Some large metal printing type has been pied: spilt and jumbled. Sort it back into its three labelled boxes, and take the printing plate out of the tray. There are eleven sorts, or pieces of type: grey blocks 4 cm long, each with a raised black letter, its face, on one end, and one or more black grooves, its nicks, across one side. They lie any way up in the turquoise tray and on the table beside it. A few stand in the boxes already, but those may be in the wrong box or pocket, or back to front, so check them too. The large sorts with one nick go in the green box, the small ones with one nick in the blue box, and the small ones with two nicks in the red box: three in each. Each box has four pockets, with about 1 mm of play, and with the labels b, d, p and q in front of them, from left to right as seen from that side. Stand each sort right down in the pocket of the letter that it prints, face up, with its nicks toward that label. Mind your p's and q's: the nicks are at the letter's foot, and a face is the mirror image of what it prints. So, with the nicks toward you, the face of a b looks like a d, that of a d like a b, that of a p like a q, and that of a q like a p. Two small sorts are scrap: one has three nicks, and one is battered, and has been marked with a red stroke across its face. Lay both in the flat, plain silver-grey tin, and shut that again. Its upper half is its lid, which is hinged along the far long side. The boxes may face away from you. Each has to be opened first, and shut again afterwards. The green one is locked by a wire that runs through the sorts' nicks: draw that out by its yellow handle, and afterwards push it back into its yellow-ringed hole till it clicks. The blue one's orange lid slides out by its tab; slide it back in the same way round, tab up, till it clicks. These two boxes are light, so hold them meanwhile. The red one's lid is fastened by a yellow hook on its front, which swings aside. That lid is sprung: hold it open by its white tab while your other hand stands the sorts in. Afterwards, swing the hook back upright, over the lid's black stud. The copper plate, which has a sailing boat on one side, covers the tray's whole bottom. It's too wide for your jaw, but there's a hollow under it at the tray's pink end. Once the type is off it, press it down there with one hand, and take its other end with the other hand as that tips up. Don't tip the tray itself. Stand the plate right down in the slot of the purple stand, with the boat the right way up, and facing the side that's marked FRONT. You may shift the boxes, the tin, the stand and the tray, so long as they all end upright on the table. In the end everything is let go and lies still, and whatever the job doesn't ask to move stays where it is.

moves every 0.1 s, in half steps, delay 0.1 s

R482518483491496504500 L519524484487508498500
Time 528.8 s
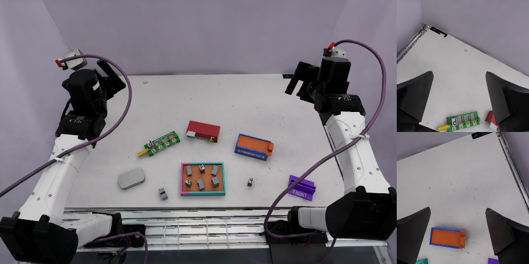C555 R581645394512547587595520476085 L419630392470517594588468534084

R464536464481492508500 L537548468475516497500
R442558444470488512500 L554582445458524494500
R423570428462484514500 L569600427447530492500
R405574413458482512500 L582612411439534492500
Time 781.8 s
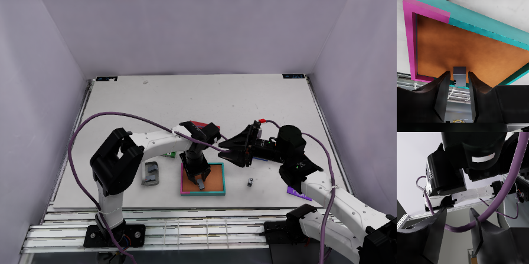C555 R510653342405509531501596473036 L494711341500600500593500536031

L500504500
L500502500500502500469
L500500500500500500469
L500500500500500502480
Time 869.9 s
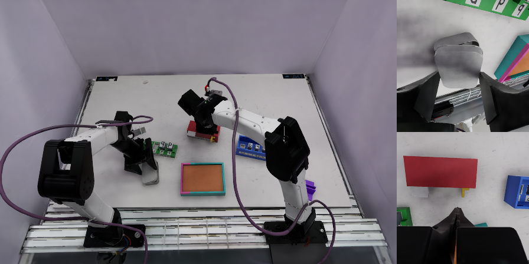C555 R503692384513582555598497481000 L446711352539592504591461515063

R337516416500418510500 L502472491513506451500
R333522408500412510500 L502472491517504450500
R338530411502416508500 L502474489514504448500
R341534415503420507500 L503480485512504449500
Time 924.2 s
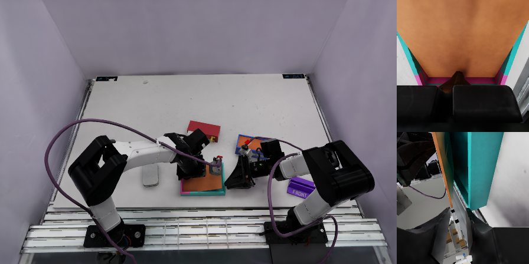C555 R518706335407538499538593495024 L485715344525597501502500400000

R496484509507496507500 L499506496
R497490505505498503500 L499506496
R498496502 L499506496
L499506496
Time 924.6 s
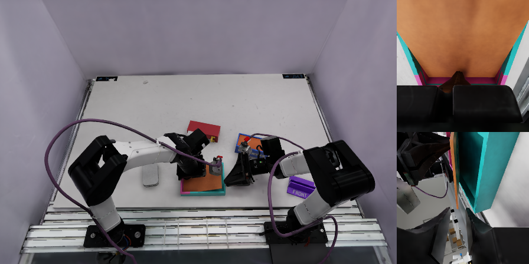C555 R518704336406535499535594499024 L485715344525597501502500400000

L499506496
L499506496
L499506496
R491506496 L499506496
R482512493 L499506496
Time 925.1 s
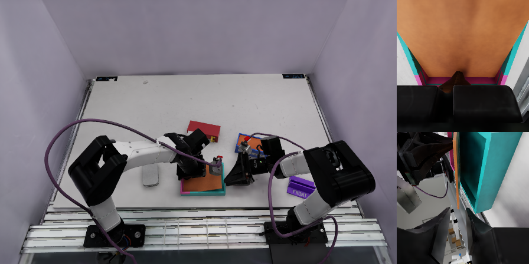C555 R518703337406535499535594500024 L485715344525597501502500400000

R475510499500502500500 L499506496
R474512501498504498500 L499506496
R482518500495506497500 L499506496
R485522497493506493500 L499506496
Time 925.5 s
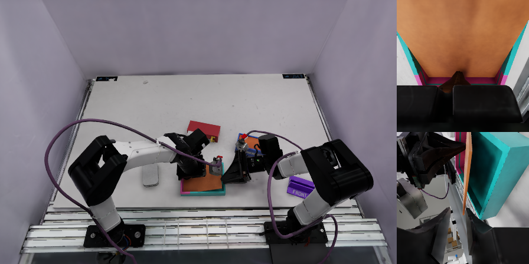C555 R515702338405532499531595505024 L485715344525597501502500400000

R486528492490506492500 L499506496
R484530489490506492500 L499506496
R483534487490504492500 L501506496
R480536483490502490500 L503506495
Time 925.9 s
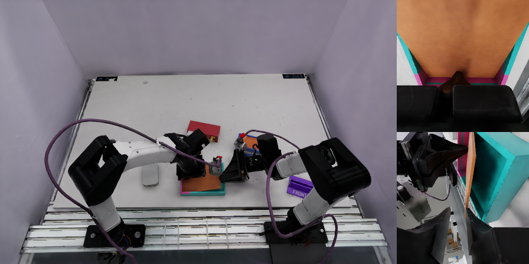C555 R513701339405530500530595505024 L484715344524597501502501400000

R480536481492502489500 L503506495
R482536481494502489500 L505506495
R484536483493502487500 L505506495
R486536482493502487500 L507506495
